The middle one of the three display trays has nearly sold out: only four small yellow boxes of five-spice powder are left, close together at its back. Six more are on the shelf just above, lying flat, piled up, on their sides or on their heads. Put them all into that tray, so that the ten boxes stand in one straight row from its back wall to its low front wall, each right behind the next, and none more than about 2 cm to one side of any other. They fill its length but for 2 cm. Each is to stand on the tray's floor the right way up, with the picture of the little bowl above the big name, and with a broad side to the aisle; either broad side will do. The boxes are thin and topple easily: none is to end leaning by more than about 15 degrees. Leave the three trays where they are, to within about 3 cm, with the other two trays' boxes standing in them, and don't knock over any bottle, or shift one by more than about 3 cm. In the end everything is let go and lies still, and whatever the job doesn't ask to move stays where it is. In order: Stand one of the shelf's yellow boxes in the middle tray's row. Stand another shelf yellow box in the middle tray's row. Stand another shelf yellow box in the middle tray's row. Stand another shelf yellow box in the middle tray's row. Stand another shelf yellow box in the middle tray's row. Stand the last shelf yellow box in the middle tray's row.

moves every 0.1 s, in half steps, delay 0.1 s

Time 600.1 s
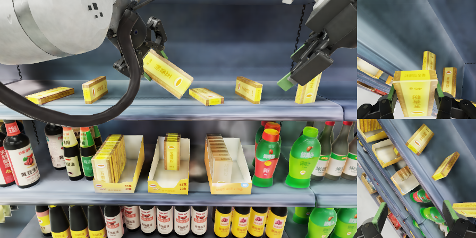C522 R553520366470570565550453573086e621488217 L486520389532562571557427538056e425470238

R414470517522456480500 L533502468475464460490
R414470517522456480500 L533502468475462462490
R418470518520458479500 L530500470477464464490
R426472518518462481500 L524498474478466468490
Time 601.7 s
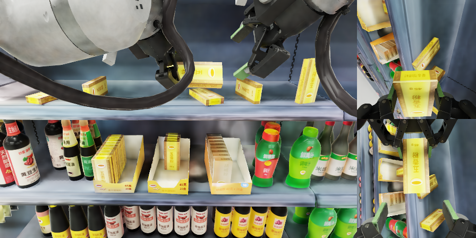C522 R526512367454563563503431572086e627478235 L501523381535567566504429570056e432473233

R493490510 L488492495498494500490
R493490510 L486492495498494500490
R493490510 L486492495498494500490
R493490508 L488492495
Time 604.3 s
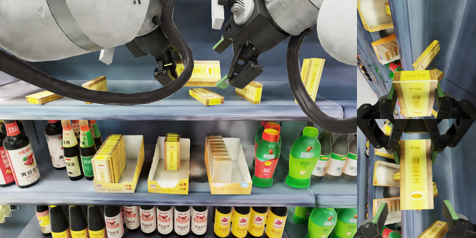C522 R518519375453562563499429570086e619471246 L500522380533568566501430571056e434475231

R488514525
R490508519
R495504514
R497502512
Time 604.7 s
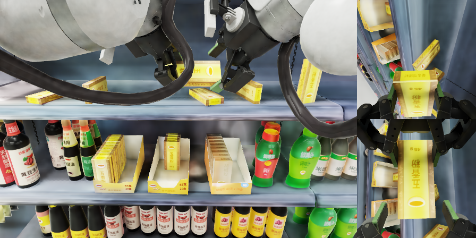C522 R517522378453562563499429570086e616469249 L500522380533568566502430571056e434475231

R497500508498502502460
R499500508498502502460
R498500506498502500460
R498502506498502500469
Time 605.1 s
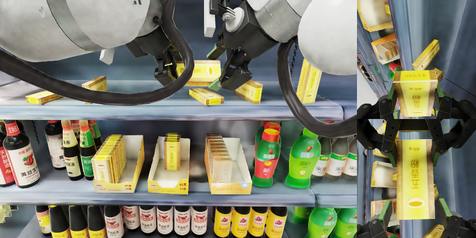C522 R517522378453562563499429570069e616469249 L500522380533567566501430571056e433475231

R496502504498502500478
R498502502498502500486
R498502502500502500486
R498502502500502500487
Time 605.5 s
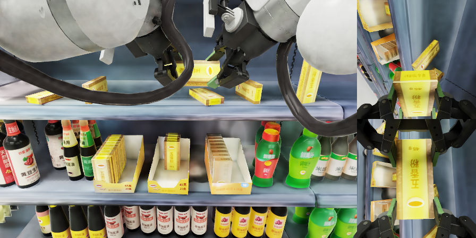C522 R516522379453562563499429570056e615468250 L500522380533567566501430571056e433474231

hold
hold
hold
hold
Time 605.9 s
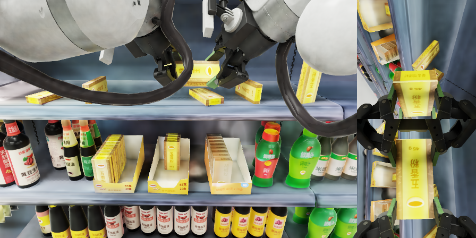C522 R516522379454563563499429570056e615468250 L499522380533567566501430571056e433474231

L502498498
L502498498
L502498498500500500530
L502498498500500500530
L502498498500500500530
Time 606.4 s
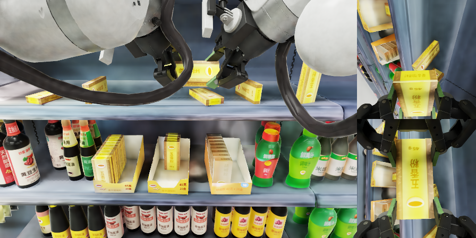C522 R516522379454563563500429571056e615468250 L500522380533567566501430571061e433474231

L498500500500500500521
R504494500 L492502503500498502511
R506494498 L492504505
R506494498 L492504505
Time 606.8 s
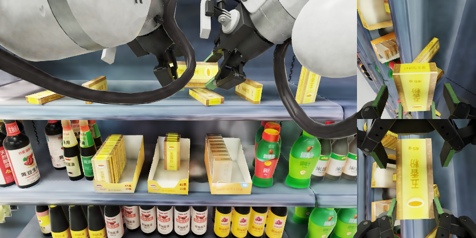C522 R516522379454563563501429571056e614468250 L501522380534567566502430571086e433474231

R504496496 L492504505
R504496496 L492504503
R504498496 L494504502
R504498496 L498504500
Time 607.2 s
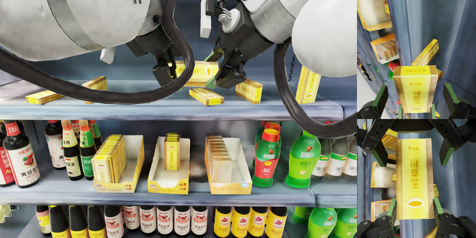C522 R516522380454563563501429571056e614468250 L500522380534567566501430571086e433474231

R504498496
R504500496
R502502496 L497494492
R502504496 L491486485
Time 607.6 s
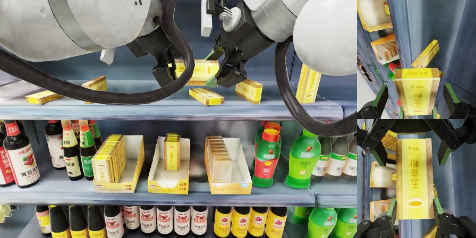C522 R516521379454562563500429570056e614468250 L500522380533567566501430571086e434475231

R505502492 L483466467
R507498490 L472448450
R509496491 L472448450
R505504490498498494490 L466450451502504502500
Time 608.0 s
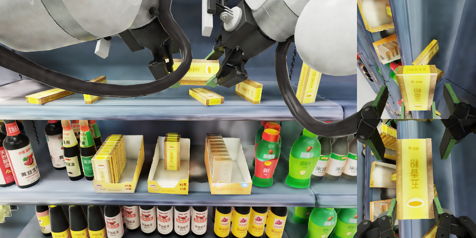C522 R516521379454562564500428570056e615468250 L498518377532568566502430571086e433477227

R499512492501496488490 L459460457504508506500
R490524495504494478490 L450474470505514512475
R484532499504494472490 L445482480507518517475
R478544504507492464490 L442494491508524523477
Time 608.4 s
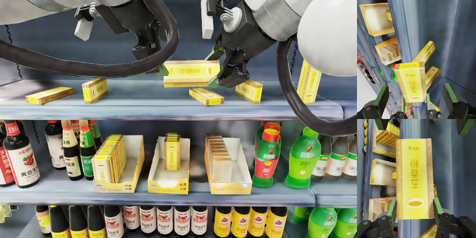C522 R516522378456563564494427568056e614468249 L492512372531568567506428569079e431482220

R473550514507492460490 L442502499508526527487
R466554521507490456490 L441510507510530531500
R462556527508490452490 L443514512509532533500
R457558531510488453490 L443518516509534535500
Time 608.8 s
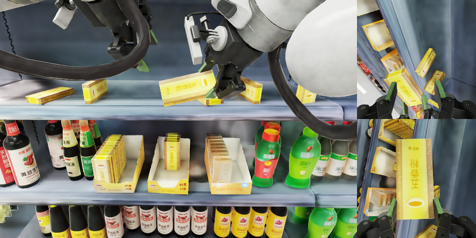C522 R514529377465568565475427563056e608467248 L482511373527569568523427564061e429483218

R455560531510488451490 L444522520511534535500
R455562533510488453490 L444524526511536537500
R453562532510488453490 L446526530511538539500
R453562532510486453490 L447528536513538541500
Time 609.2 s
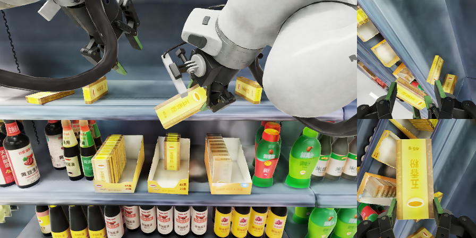C522 R510538379478571567451432555056e598465252 L471514376522570567546431556061e426482219

R451564532512486455490 L449528540513538541500
R451566532512484455490 L449530542513538541500
R449566532511484457490 L449530542513540541500
R449568532513484457490 L449532542513540541500
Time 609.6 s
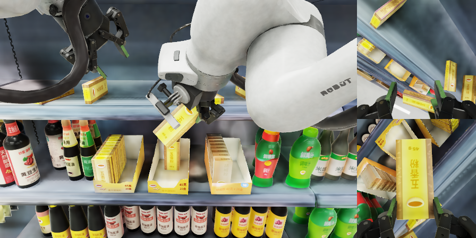C522 R506547381490570571429445544056e589464260 L460517381517571568569442544061e425479222

R447570532513484457490 L449532542511540541500
R445572532515484459490 L449532542511540541500
R445574532515482461490 L449532542511538543500
R445576532515482461490 L449534542511538543500
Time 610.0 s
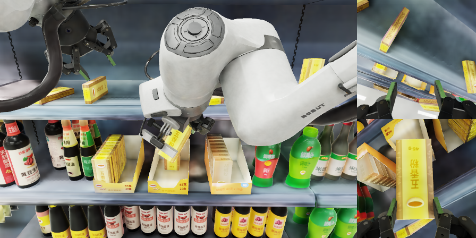C522 R502557384500565576413463532056e583464270 L450521386512571570586458528061e423477225

R446578530515480461490 L449534542511538543500
R446576528515482465490 L451532542511536539500
R448570524514484471490 L457530539509534535500
R450562520512486477490 L465528533508530531500
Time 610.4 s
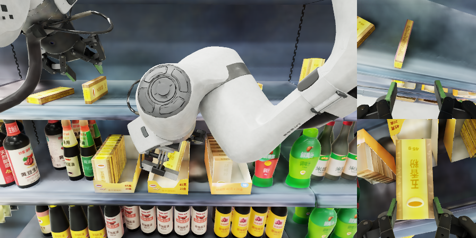C522 R498567387506557582403482519056e578466282 L440524391507569572597478513061e421474229

R457544513509492487490 L484522525504522520500
R461536511507494490490 L490518521505520516500
R463528509507494492490 L492516519505518514500
R467526507507494492490 L490516519505516512500
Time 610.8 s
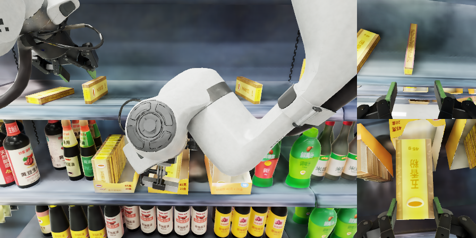C522 R495574389507552585401492513056e574468290 L435526393505568573599490504061e420472232

R469528506507494492490 L492516519503516510500
R469528506507494492490 L493516517503514510500
R469528506507494492490 L495516518503514510500
R471528506507496492490 L495516518503514510500
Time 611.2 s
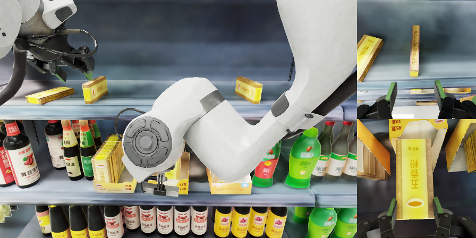C522 R493576390506549587400497509056e572470293 L432527395504568574600496499061e420472234

R474524504504496494490 L497516516503512508500
R476518502 L501514514502510504500
R478514502 L505512512502508502500
R480508502 L507512511502508500500
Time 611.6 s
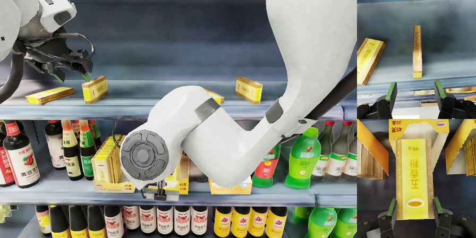C522 R492579390506547588400501507056e571471295 L430528395503567574600500496061e419471235

R480508502 L507510511502508500500
R480508500 L507510511500508500500
R482508501 L509510509
R488508501 L508508507
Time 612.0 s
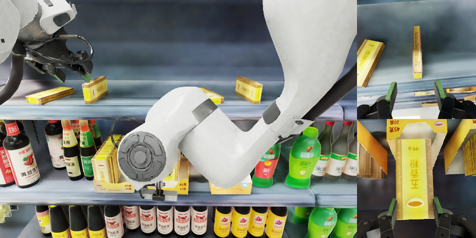C522 R491579390506547588400501506056e570472296 L430529396504567574600500494061e418471236

R496506504 L506502504
R500502504
L500496500
L498494500
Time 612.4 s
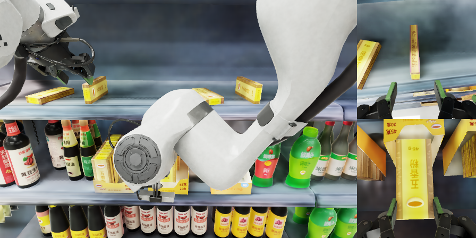C522 R490580391506547588400501506056e569472298 L431530397506567574600500492061e417470237

R502496498 L498494500
R502498496 L498496500
R502498496
R502498496
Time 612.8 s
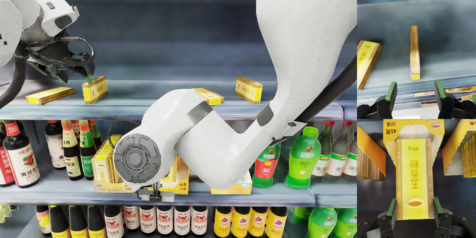C522 R490580391506547588400501506056e569473298 L431529397506567574600500492061e417470237

R502498498
R504498498
R504498498
R504504526 L501512514
R506512555 L502524530
R504518575 L501532542
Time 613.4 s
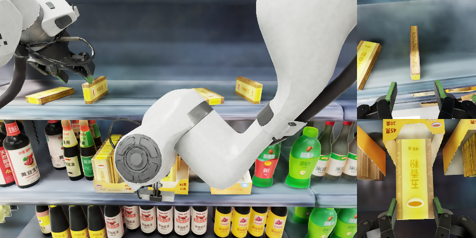C522 R490580392506546588400501507056e569473298 L431530397506567574600500492061e417470238

R499534588 L502538550
R493548594496500502490 L502538552
R491554592 L500534550
R489562593 L500532546
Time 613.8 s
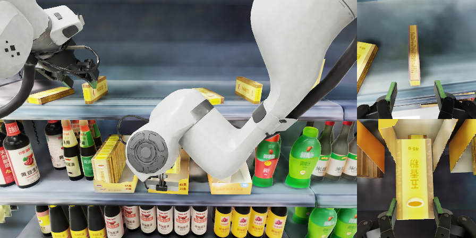C522 R493581403507544590400501507056e568476304 L432534402506567574600500492061e417467245

R489566593494500502490 L499530544
R488558579494500502490 L497524538
R488562577494498504490 L497522534
R486560571494498504490 L498518530
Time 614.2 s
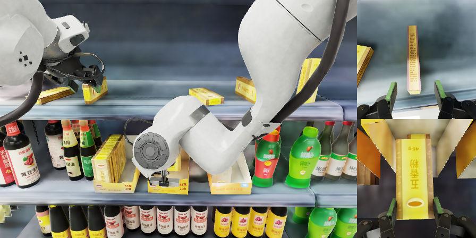C522 R493588415508544590400502508056e566482313 L432538407506568573600500492061e418465252

R489550559494498504490 L496514524
R490548553494498504490 L496510520
R490544547494498504490 L497508516
R491540543 L497506514
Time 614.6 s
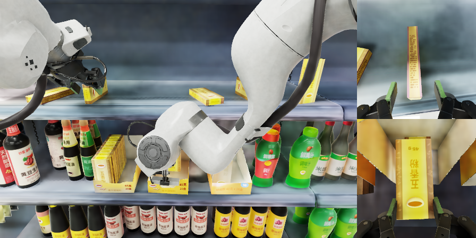C522 R493593423508544589400502508056e564487319 L432540409506568573600500492061e418464256

R491534533 L497506512
R492532529 L497504510
R492528527 L497504508
R494528526 L497504508
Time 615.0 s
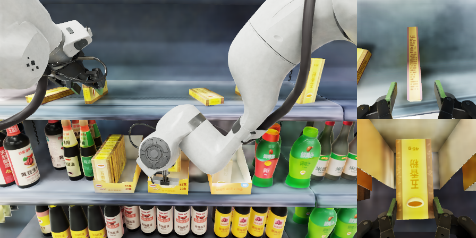C522 R493597427508544589400501508056e563490322 L432540410506568573600500492061e418464257

R494528526 L497504508
R494524522 L498504506
R494524520 L500504504
R494524522
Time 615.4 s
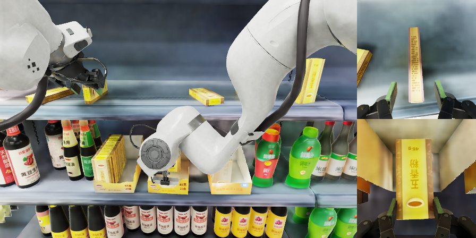C522 R493598429508544589400501508056e563492323 L432541410506567574600500492061e419464258

R494524520
R495522516 L502498500500498498460
R495518512 L500498500500498498460
R495516510 L500498500500498498460
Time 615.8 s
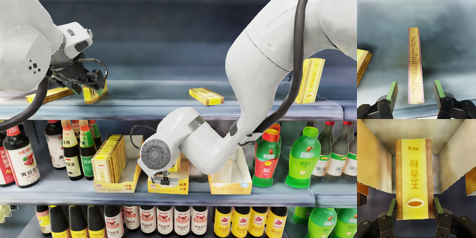C522 R493599430508544589400501508056e563493324 L432541411505567574600501492054e419464258

R495514510 L500500498500498498460
R495514510 L500500498500500500464
R497512508 L500500498500500500474
R500510506 L500500498500500500484
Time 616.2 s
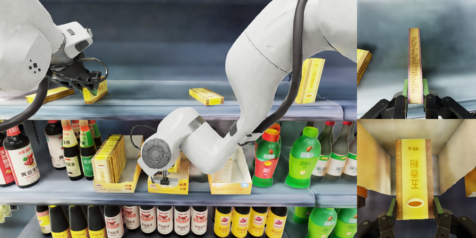C522 R492600431507545589400500508056e563494325 L432541411505567574600500493019e419464258

R498506502 L500500498500500500484
L500500498500500500484
hold
hold
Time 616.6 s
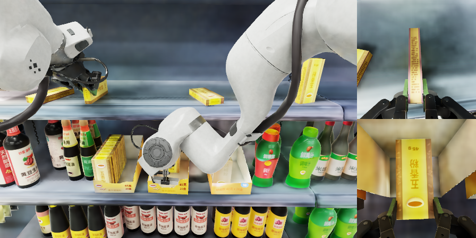C522 R492601432507546588400500507056e563495326 L432541411505567574600500493018e419464258

hold
hold
hold
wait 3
R502502498500500500530 L501476492
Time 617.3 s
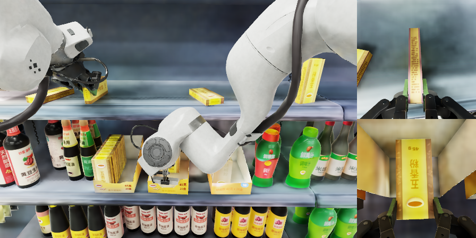C522 R492601432506546588400501507056e563495326 L432541411505567574600500493018e419464258

R502502498500500500530 L499452484
R501498490500500500529 L500440480498502500490
R501490484502500500521 L502436476494502498490
R501472462503506508512 L504446476490506495490
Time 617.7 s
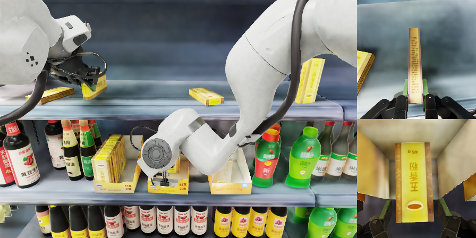C522 R492602431506547588400501507077e563495326 L432536410505567574600500493018e419465255

R503456438505510516500 L508458479487508493490
R508442418506516527500 L509472483485512491490
R515428407506522531500 L513482487483514489490
R521426409506522529500 L515488491485516489490
